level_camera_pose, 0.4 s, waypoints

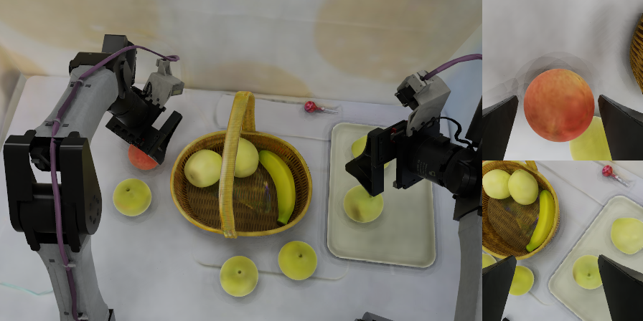R 218 620 282, -51 58 63, 84 20 50, 86. L -183 825 389, 29 96 3, 77 -22 -60, 85. Camera 864, 2 92 40, 100 -2 0
R555655321449558563584520550086 L454706347529596503577478440085

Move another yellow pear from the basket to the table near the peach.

R555655321449559563584519550087 L453700347529595505579478443085
